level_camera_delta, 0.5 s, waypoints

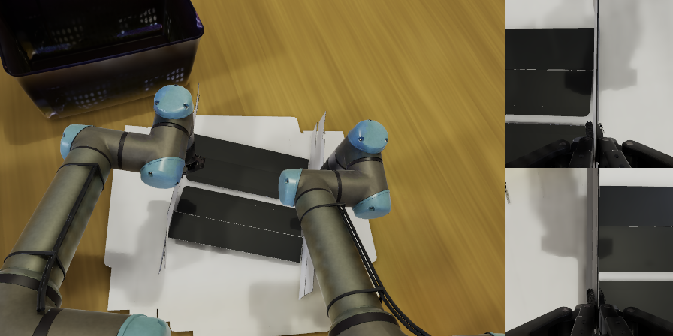R 341 966 429, -5 100 1, -99 -5 14, 4. L -33 962 461, 4 100 0, -99 4 14, 3. Camera 1114, 15 88 45, 99 -16 0

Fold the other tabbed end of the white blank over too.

R494501502500500500497 L497502502500500500497
